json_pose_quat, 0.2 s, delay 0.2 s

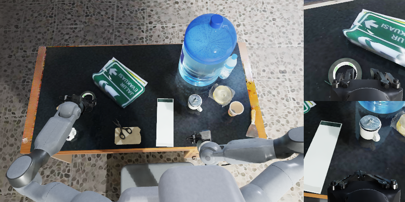R 373 -191 98, 51 5 -86, 12 -99 2, 0. L 604 385 65, 59 -17 -79, -26 -96 1, 42. Camera 71 51 1381, 36 -1 -93, -3 -100 0
{"right": {"position": [0.373, -0.191, 0.098], "rotation": [0.007, -0.962, -0.061, -0.266], "gripper": 0.000}, "left": {"position": [0.604, 0.385, 0.065], "rotation": [0.046, 0.939, -0.125, 0.318], "gripper": 0.042}}

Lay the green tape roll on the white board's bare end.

{"right": {"position": [0.373, -0.192, 0.098], "rotation": [0.007, -0.962, -0.060, -0.265]}, "left": {"position": [0.607, 0.391, 0.063], "rotation": [0.045, 0.939, -0.126, 0.317], "gripper": 0.044}}
